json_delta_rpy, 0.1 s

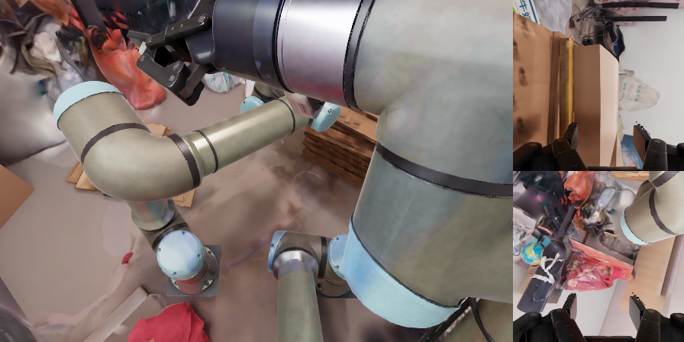R 85 127 1027, 57 76 -30, -81 46 -35, 60. L 546 -136 538, 78 -55 -30, 30 -8 95, 62. Camera -181 31 1202, 49 -1 -87, 1 -100 1

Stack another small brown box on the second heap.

{"right": {"grip": 0.69}, "left": {"position": {"x": -14.7, "y": 19.6, "z": 2.6}, "rotation": {"roll": 0.6, "pitch": -0.9, "yaw": 1.3}}}
